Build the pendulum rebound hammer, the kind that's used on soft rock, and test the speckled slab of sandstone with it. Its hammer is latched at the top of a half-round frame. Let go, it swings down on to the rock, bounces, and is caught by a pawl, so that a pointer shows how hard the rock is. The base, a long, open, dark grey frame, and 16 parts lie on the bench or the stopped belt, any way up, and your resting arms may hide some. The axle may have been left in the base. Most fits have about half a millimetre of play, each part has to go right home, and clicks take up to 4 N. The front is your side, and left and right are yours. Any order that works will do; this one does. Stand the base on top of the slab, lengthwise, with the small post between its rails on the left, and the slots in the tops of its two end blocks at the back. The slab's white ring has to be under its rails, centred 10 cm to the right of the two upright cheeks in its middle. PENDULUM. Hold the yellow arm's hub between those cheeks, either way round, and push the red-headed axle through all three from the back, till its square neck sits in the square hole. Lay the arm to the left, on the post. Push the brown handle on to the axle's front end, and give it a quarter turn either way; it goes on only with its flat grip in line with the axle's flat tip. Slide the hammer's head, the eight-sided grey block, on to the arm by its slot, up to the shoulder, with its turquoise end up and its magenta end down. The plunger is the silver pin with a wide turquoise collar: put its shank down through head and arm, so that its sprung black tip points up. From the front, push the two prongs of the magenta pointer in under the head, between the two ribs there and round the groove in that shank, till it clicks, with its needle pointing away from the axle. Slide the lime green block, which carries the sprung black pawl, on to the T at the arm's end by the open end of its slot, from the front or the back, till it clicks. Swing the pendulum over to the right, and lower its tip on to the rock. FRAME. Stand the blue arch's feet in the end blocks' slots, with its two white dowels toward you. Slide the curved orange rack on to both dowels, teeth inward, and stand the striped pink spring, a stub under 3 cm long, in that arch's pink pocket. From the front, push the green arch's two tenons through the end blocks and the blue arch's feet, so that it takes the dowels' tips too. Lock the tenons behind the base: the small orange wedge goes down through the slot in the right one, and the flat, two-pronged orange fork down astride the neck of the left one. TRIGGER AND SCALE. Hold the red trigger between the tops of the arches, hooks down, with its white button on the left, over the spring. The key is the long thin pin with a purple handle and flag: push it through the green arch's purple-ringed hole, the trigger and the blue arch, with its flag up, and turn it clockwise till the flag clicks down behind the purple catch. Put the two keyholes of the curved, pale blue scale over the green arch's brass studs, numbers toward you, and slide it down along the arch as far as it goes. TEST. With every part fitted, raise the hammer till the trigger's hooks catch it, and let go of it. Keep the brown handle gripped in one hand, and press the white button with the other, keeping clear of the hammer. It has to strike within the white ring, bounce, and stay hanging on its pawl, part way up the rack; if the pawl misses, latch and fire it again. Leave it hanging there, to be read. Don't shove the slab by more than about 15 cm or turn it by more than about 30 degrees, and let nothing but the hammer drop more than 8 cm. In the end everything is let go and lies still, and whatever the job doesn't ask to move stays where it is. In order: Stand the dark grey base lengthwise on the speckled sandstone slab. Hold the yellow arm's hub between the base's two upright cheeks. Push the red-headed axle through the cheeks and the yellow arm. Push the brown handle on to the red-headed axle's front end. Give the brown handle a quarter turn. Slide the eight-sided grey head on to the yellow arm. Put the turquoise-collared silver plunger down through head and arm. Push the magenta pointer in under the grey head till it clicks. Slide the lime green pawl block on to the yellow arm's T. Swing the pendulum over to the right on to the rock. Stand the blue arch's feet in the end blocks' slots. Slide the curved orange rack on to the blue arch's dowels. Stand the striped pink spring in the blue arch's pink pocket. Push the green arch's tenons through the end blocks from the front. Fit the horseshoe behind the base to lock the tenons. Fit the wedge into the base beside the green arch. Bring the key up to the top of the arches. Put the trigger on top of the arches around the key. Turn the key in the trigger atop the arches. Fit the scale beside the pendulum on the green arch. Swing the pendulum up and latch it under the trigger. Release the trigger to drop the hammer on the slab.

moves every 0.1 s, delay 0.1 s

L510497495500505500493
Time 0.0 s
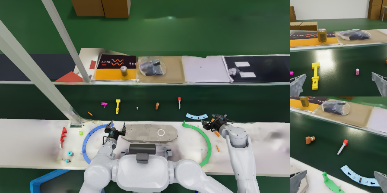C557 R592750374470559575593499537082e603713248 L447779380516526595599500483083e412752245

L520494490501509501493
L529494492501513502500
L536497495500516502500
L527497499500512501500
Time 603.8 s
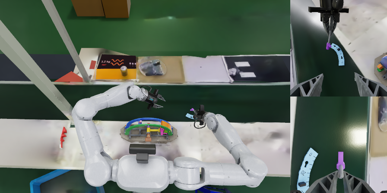C557 R583779399474569567499430572005e613705286 L526750399579562499460549422039e421683352

R488491501500500505496 L504505499498500503500
R486489501501500506496 L505504499498500503500
R487489501501500506496 L505504500497500503500
R493493502501500503496 L503503500
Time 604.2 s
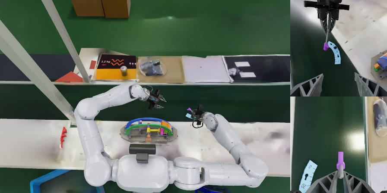C557 R577777399469568567505431572005e613704286 L528752398576565496458545421039e423684353

R493493502501500503496
R489491501501500505496
R487490501501500506496
R487490501500500506496
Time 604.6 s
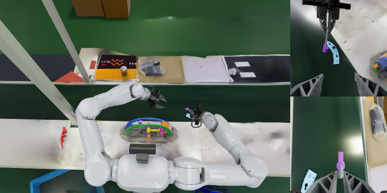C557 R573774399465565567510431572005e613704286 L528753399576565496458544421039e424684353

R487491501500500506496
R486490501501500506496e500495501
R491493501501500504496e500495501
R492498498499500503496
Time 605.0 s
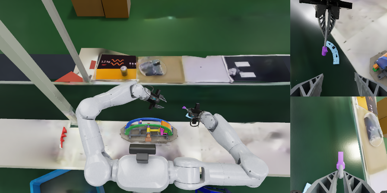C557 R568771399460562567516432572005e613703286 L528753399576565496458544421039e424684353

R490497498499500505496
R487492500500500506496
R487491501500500506496
R486490501500500506496
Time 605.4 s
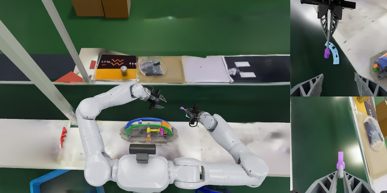C557 R564770398455560566522436573005e613703286 L528753399576565496458544421039e424684353

R485490501500500506496
R491493501501500503496
R491493502501499504496
R489492501500499505496
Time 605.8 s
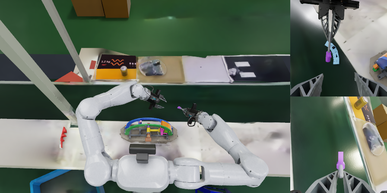C557 R559768397451557566526438574005e613703286 L528753399576565496458544421039e424684353

R487490501500500506496
R486489501500500506496
R486490501500500506496
R485490501500500506496
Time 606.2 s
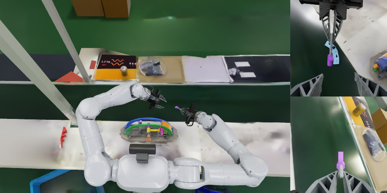C557 R554765397446554565531441575005e613704286 L528753399576565496458544421039e424684353

R491493502500500504496
R491492502500499504496
R490491502500499505496
R489491502500500505496
